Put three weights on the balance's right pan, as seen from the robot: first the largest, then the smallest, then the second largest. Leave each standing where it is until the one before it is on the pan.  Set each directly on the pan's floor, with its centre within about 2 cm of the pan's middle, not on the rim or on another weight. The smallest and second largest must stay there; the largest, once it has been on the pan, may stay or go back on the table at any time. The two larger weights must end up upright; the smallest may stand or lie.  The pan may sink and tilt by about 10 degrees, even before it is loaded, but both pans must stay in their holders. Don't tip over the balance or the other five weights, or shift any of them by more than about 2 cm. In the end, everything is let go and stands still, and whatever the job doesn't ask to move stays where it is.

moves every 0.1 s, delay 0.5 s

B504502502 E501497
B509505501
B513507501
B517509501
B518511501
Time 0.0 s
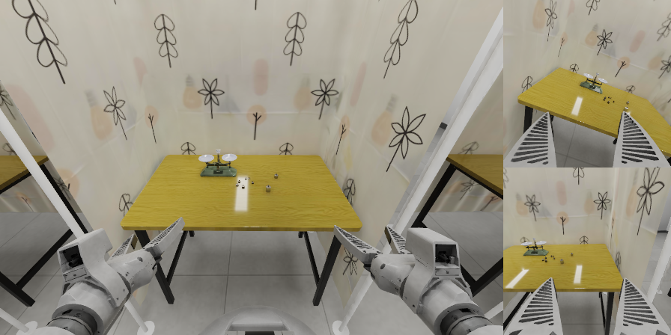C533 R569604339499534594600503500118e550565176 L442602340500535594594467512119e458565175 E500533

B519511500
B519512500
B519512501
B520512501
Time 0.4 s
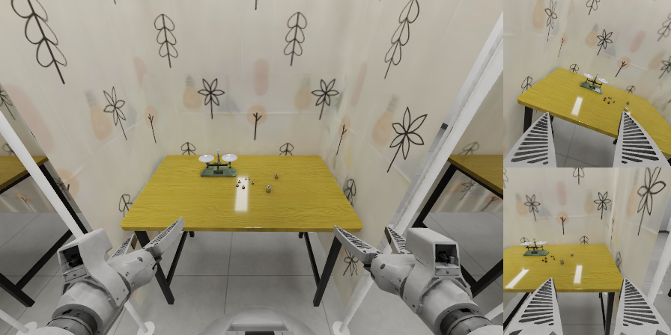C533 R568604340499534594600503500118e550565177 L442602341500535594594467512119e457565176 E500533

B520512501
B520511500
B519511500
B519511501
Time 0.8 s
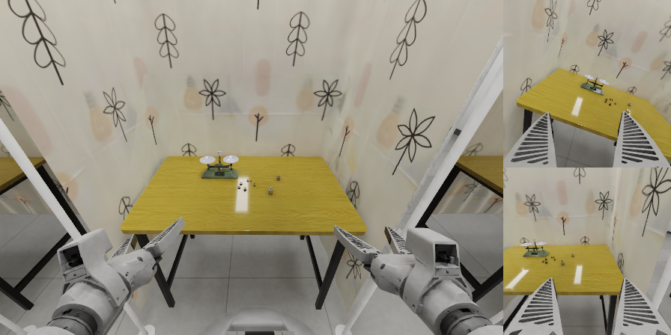C532 R569601337500534594600503499118e548562175 L442600340501535594594467511119e456562175 E500533

B519512501
B519512501
B520512501
B520512501
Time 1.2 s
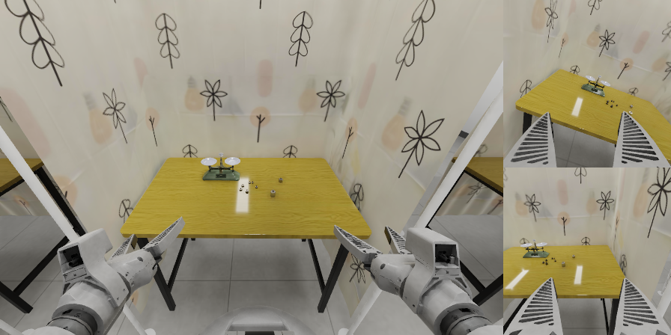C532 R566602336499534594600503500118e547563174 L439601337500535594594467512119e455563172 E500533

B520512500
B519512500
B519512501
B519511501
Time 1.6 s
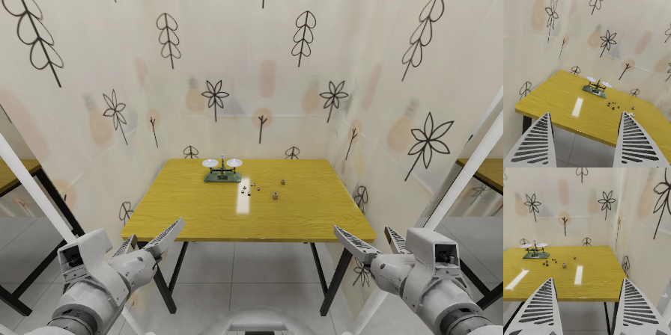C533 R567603338499534594600503500118e548564175 L440601339500535594594467512119e455564174 E500533

B519511501
B519511501
B520512501
B520512501
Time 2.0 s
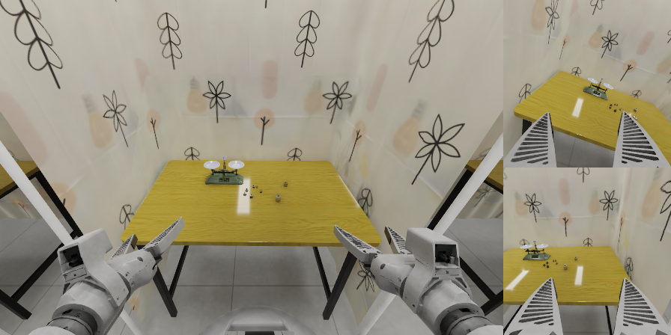C532 R565601339499534594600503501118e547563177 L438600340500535594594467513119e455563175 E500533

B520512500
B520512500
B519512501
B519512501
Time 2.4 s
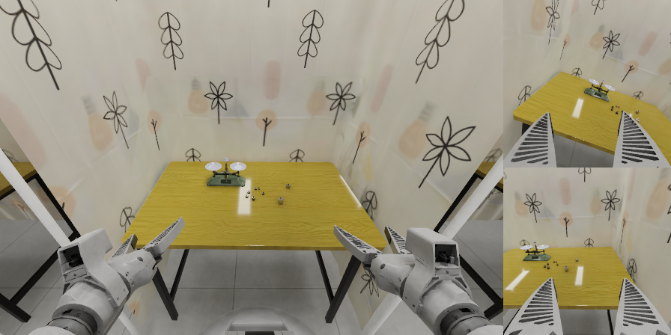C533 R569603345498534594600503501118e552564182 L442602344499535594594467513119e459564180 E500533

B519511501
B519511501
B519511501
B519512501
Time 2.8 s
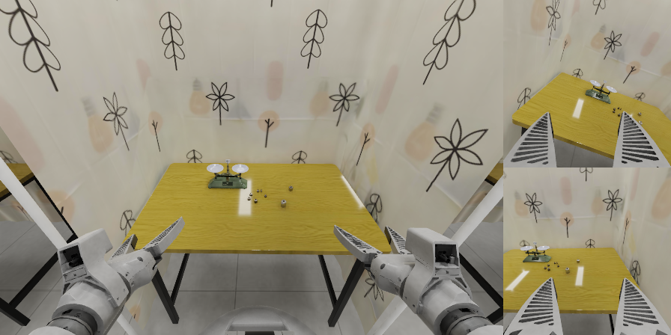C532 R569600339499534594600503500118e551562176 L442599339500535594594467512119e459562175 E500533

B520512501
B520512501
B520512500
B520512500
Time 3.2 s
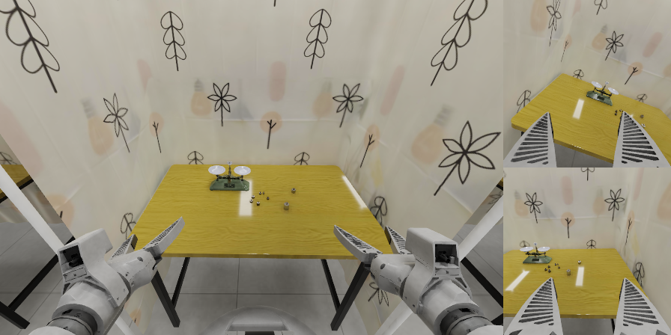C533 R568600339499534594600503500118e550562177 L442599340500535594594467512119e458562175 E500533

B519512501
B519512501
B519511501
B519511501
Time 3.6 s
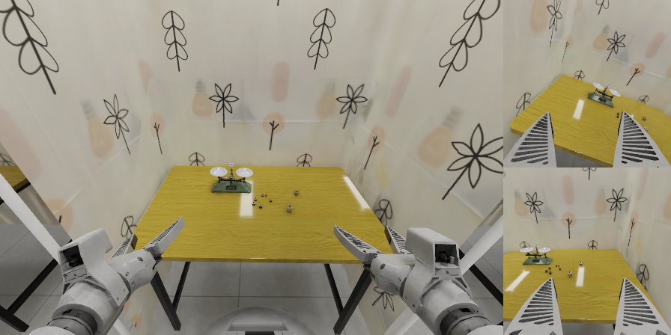C532 R569600339500534594600503499118e549562177 L442599341501535594594467512119e457562176 E500533

B519511501
B519512501
B520512501
B520512501
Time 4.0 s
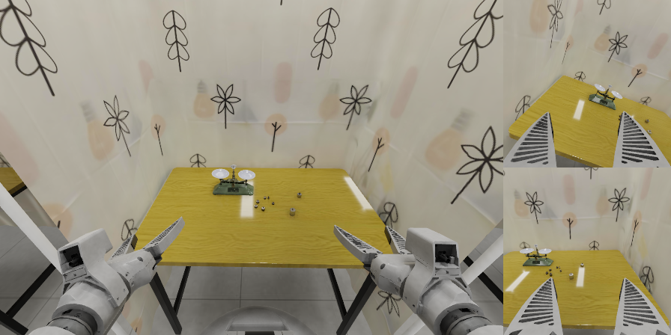C533 R565604334500534594600503499118e545565172 L438603336501535594594467511119e452565171 E500533

B520512500
B520512500
B519512501
B519511501
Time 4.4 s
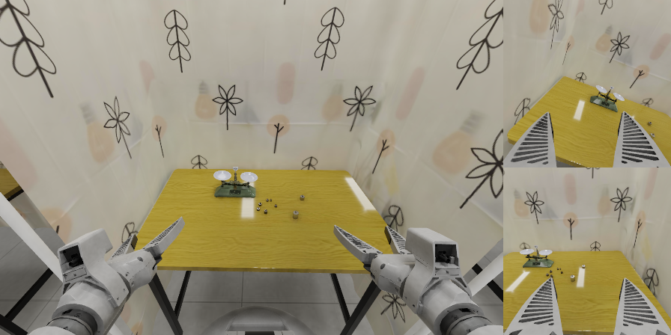C532 R567602337499534594600503500118e547563174 L440601338500535594594467512119e455563173 E500533

B519511501
B519511501
B519512501
B520512501
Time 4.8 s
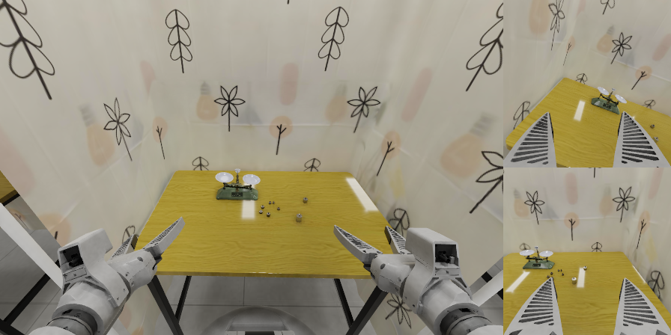C533 R567602334499534594600503500118e548563171 L440601335500535594594467512119e456563170 E500533

B520512500
B520512500
B520512501
B519512501
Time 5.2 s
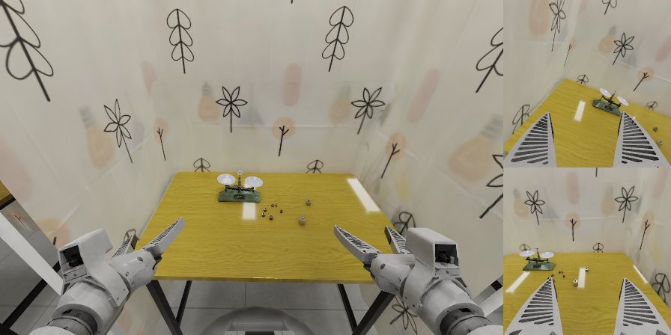C533 R568607341499534594600503500118e549568178 L441606341500535594594467512119e457568177 E500533

B519511501
B519511501
B519511501
B519512500
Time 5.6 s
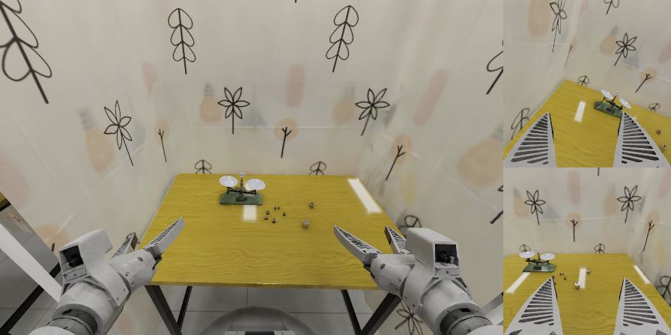C533 R568600339499534594600503500118e549562176 L441599340500535594594467512119e457562175 E500533

B520512500
B520512501
B520512501
B520512501
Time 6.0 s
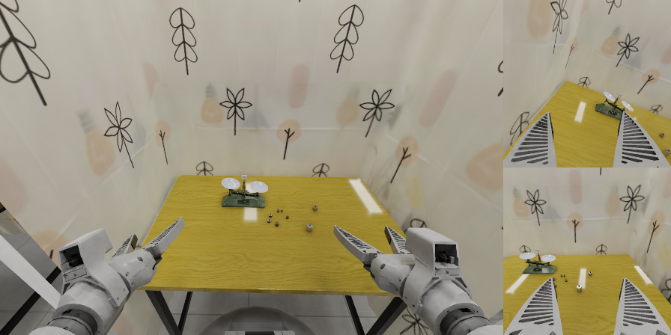C533 R568603339499534594600503501118e550564176 L442602339500535594594467513119e458564174 E500533

B519512501
B519512501
B519511501
B519511501
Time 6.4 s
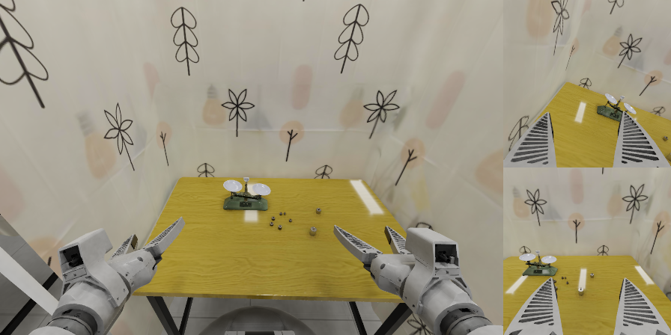C533 R568601338499534594600503500118e550562176 L442600339500535594594467512119e457562174 E500533

B519511501
B520512501
B520512501
B520512500
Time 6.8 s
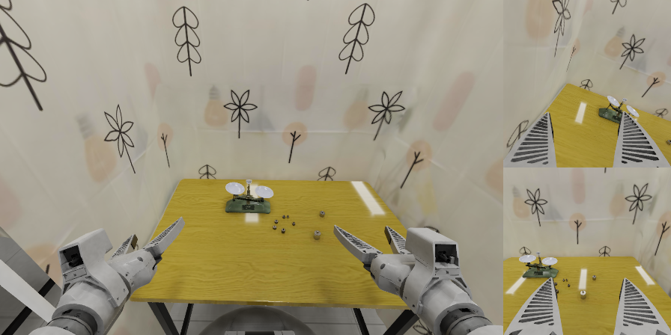C532 R569600337498534594600503501118e551561175 L442599337499535594594467513119e459561172 E500533

B520512500
B519512501
B519512501
B519511501
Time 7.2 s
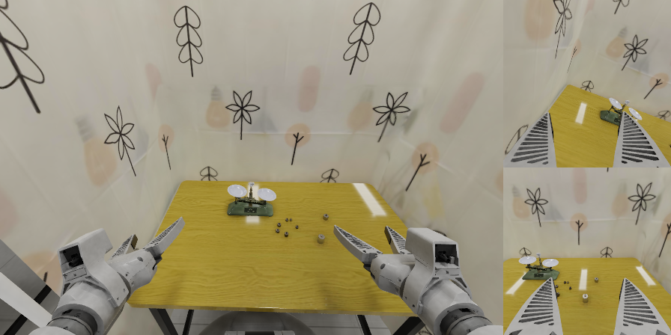C533 R568602338498534594600503501118e550564176 L441601338500535594594467513119e458564174 E500533

B519511501
B519511501
B520512501
B520512501
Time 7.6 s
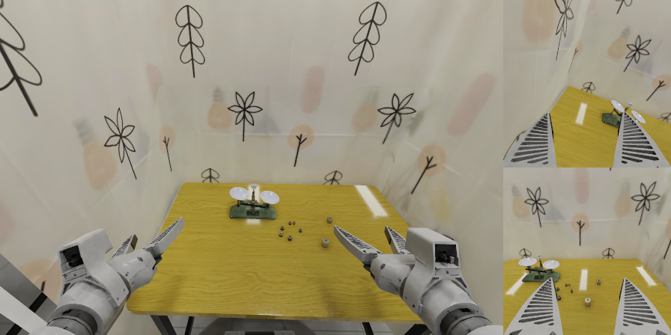C533 R567602337499534594600503500118e549563175 L441601338500535594594467512119e456563173 E500533

B520512501
B520512501
B515509500
B510507500
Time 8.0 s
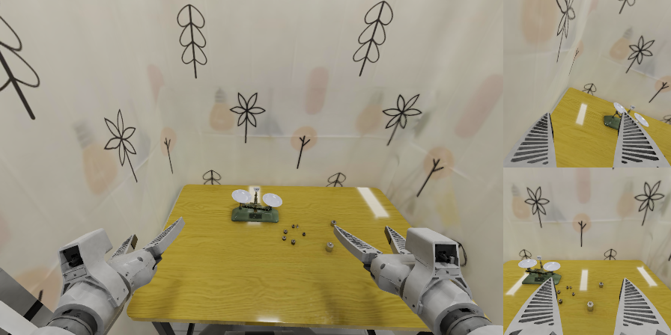C533 R567604337500534594600503499118e547565175 L441603339501535594594467511119e454565174 E500533

B506504500
hold
hold
hold
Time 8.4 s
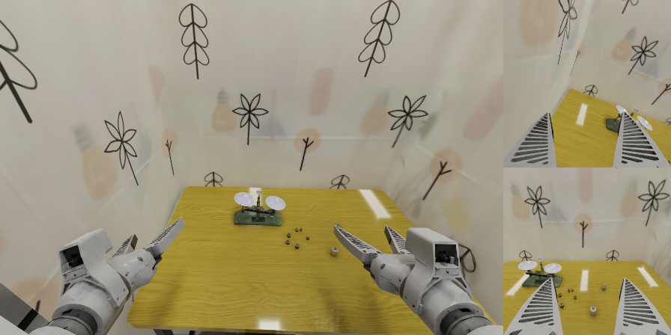C533 R568602340499534594600503500118e550563176 L442601341500535594594467512119e457563175 E500533

hold
R500500502499498500460
R501501504498496500460
R501502508496492501460
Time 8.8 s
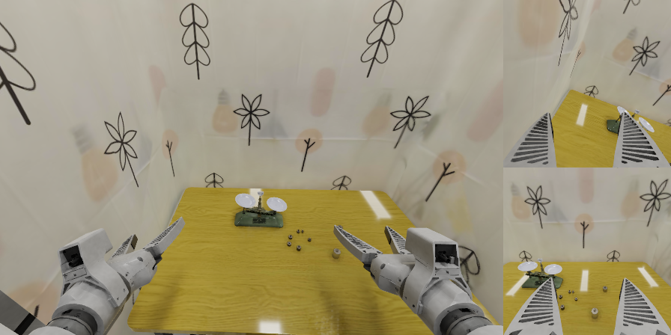C532 R570602339498534594600503501118e553564176 L443601338499535594594467513119e460564174 E500533

R501504510494489502461
R501505513493487502470
R500507514492485502494e554551551
R500510514492485502500e562541555
R501513513491485502500
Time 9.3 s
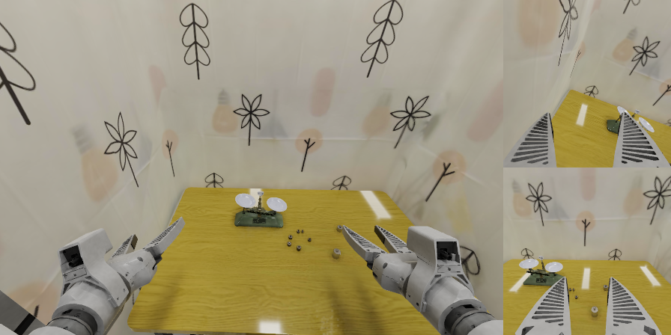C532 R571604339492538592600504507065e557571181 L443601338499535594594467513119e460564174 E500533

R502515512490486502500
R504515512489486501500
R504516512488487501500e562494551
R506518512488488500500e559485548
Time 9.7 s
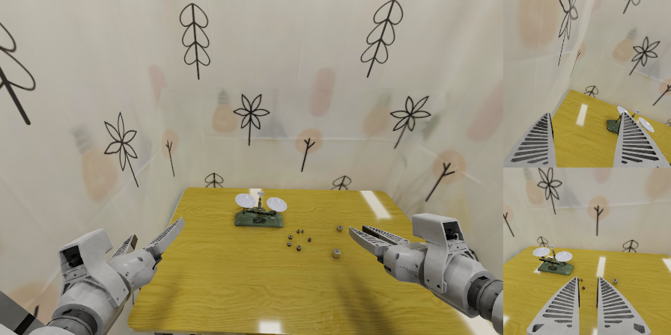C532 R571609343473549583596509525033e574588199 L443601338499535594594467513119e460564174 E500533

R508523511486490497500
R504525510485490496500
R505523511486493493500
R506524511486495490500
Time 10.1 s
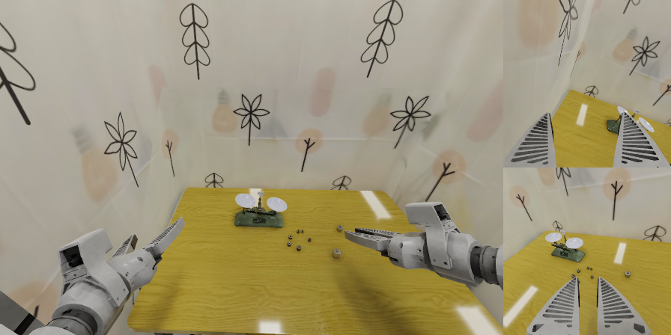C532 R571617347456560567589519542033e597592220 L443601338499535594594467513119e460564174 E500533

R509524512488497487500
R515523513490499484500
R512510511495500490500
R513504513498500490500
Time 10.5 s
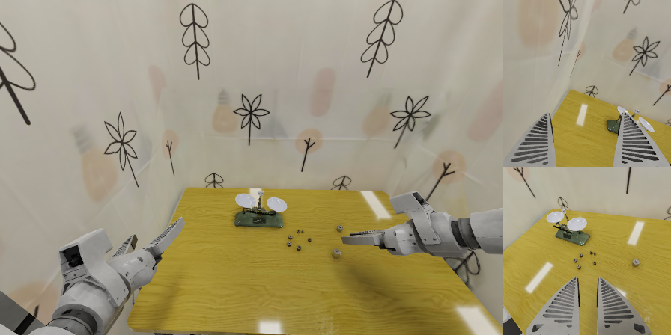C532 R572628350452575546584525548034e614585240 L443601338499535594594467513119e460564174 E500533

R504513506496499489500e508480527
R507509510497500489500e506480528
R509502516500501490500
R506500514501500492500
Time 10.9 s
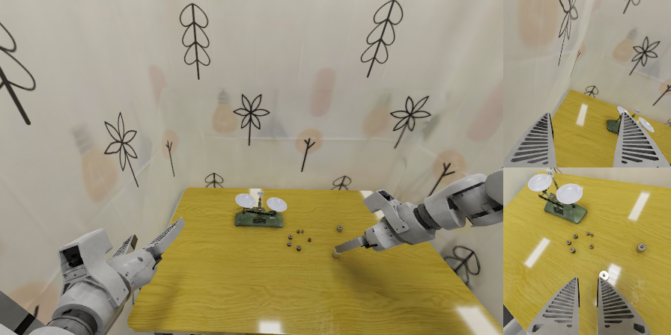C532 R574637353464587532586518548034e624573257 L443601338499535594594467513119e460564174 E500533

R501501508500499495500e500492516
R501502505499500496500e501492513
R503501508500501495500
R501499507
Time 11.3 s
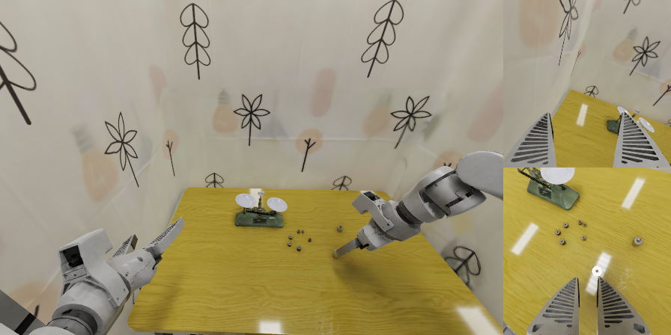C532 R575644353477594526588508547034e626567266 L443601338499535594594467513119e460564174 E500533

R498501503500499498500e502492507
R500505500498499497500e502490509
R502499507500500497500
R501497508
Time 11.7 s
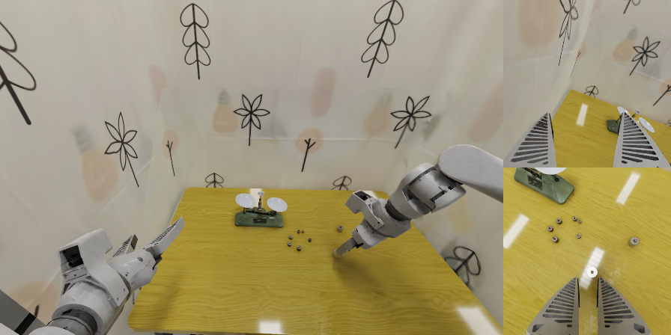C532 R576646355484596525588502548034e626565271 L443601338499535594594467513119e460564174 E500533

hold
R499501498
R500501498
R500501498
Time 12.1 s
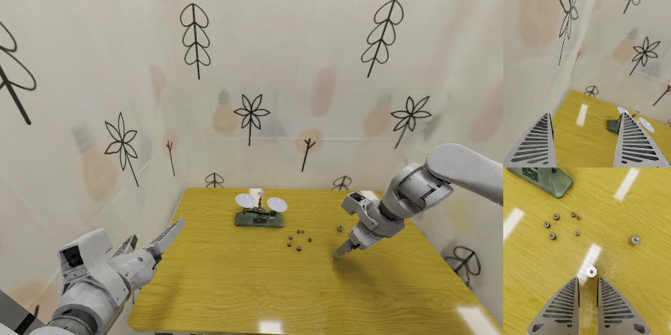C532 R576648355488596523587499549034e625564274 L443601338499535594594467513119e460564174 E500533

R500501498
R500501498
R500501498
R500501498
R499501498
R499501499
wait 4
R498504505
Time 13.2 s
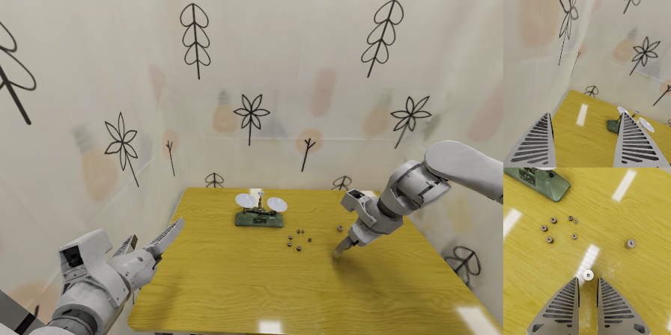C532 R575647356488596524587499549034e625565276 L443601338499535594594467513119e460564174 E500533

R495507510
R495513509
R497518506e500498502
R498517502e505492500
R503505508
R503501508
R501504503
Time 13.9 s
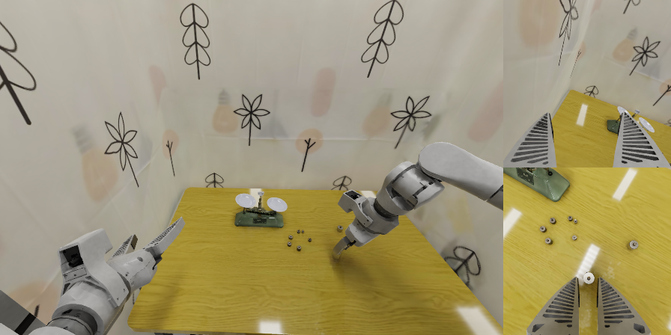C532 R574650358488596523587499549034e623566277 L443601338499535594594467513119e460564174 E500533

R501503502501501499495e503494501
R500501501500501499495e503494501
R501494507502500500490
R501497505501500500490
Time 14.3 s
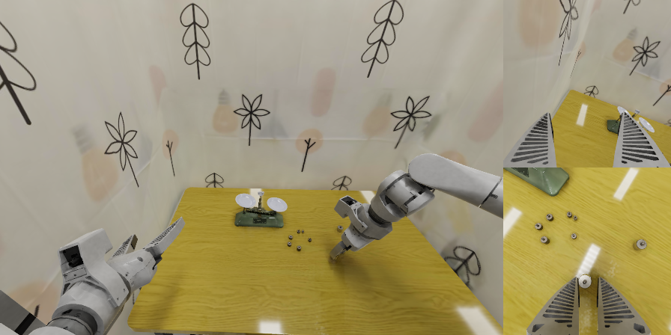C532 R574656358487597523587500549034e624565277 L443601338499535594594467513119e460564174 E500533

R501499502501500500490
R501499501501500500490
R500500501500500500495
R500500501500500500495
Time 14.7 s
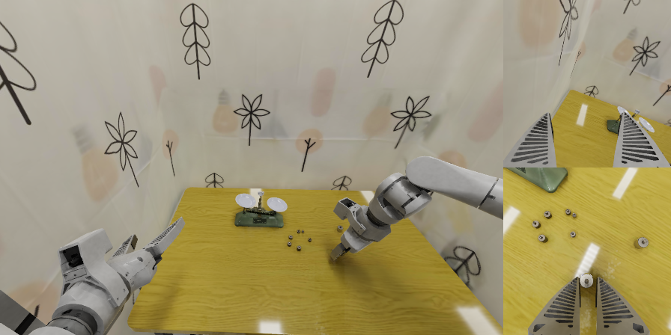C532 R574657358488597523587499549026e624564278 L443601338499535594594467513119e460564174 E500533

R500497501501500500495
R501494501501500500505
R499487503
R497481506
